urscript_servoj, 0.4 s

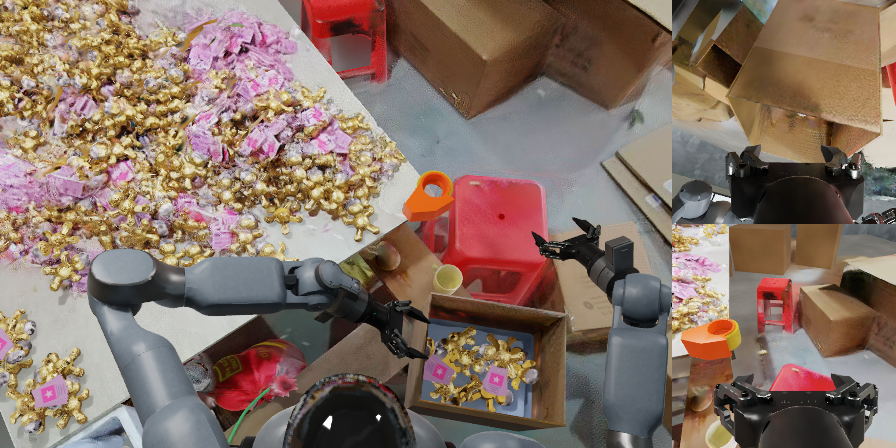R joints -67 40 49 90 26 -36 -41, 537 -468 395, 75 28 -60, 35 -94 0, 103. L joints -19 -56 79 -110 106 -17 -20, 262 -168 400, -24 -81 -54, 96 -12 -25, 82. Camera 35 4 1595, 38 2 -92, 3 -100 -2
servoj([-1.1647, 0.7006, 0.8470, 1.5768, 0.4620, -0.6215, -0.7134]) # right
rq_move(0) # right
servoj([-0.3242, -0.9770, 1.3729, -1.9204, 1.8538, -0.2967, -0.3467]) # left
rq_move(52) # left

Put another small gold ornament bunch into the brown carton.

servoj([-0.3359, -0.7125, 1.3437, -1.8092, 2.0219, -0.1666, -0.5217]) # left
rq_move(51) # left
